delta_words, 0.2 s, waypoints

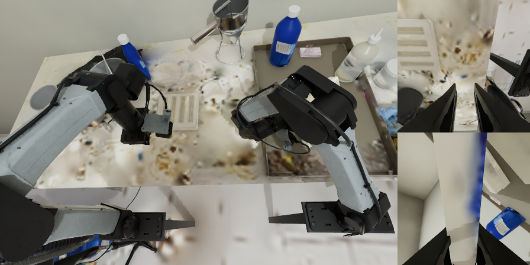R 255 579 336, 88 13 46, -42 66 62, 24. L -238 513 238, -1 100 0, 0 0 -100, 32. Camera 695, -14 90 42, 99 15 0

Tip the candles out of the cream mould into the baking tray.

R left 6 up 3 away 12 tipnear 2 ccw 4 tipright 4 close 24 L right 0 tipaway 0
